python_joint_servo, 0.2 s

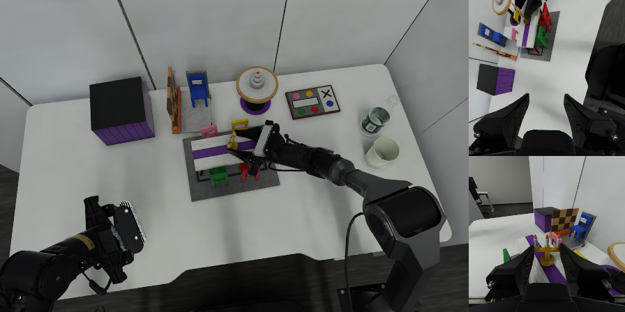R joints 14 120 -62 -63 -54 31, 429 -28 139, 44 87 -24, 89 -45 4, 47. L joints -16 59 -54 -8 63 66, 224 217 232, 38 -24 -90, -92 -24 -32, 65. Camera 109 12 860, 36 -4 -93, -12 -99 0
right.servo_j([0.250, 2.093, -1.089, -1.098, -0.944, 0.544])
right.gripper.move(0.047)
left.servo_j([-0.273, 1.037, -0.940, -0.133, 1.097, 1.152])
left.gripper.move(0.065)

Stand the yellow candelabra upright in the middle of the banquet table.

right.servo_j([0.258, 2.123, -1.092, -1.083, -1.002, 0.540])
right.gripper.move(0.041)
